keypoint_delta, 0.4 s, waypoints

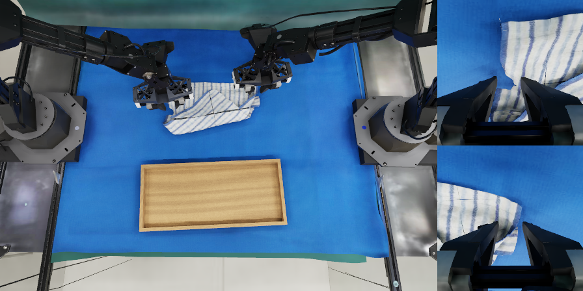R 115 769 401, -5 100 2, 98 5 17, 28. L -131 776 352, 5 100 1, 99 -5 15, 26. Camera 790, 1 96 29, 100 -1 0

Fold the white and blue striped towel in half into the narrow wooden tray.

R502505499531501503476498493 L497504499468503496520499504
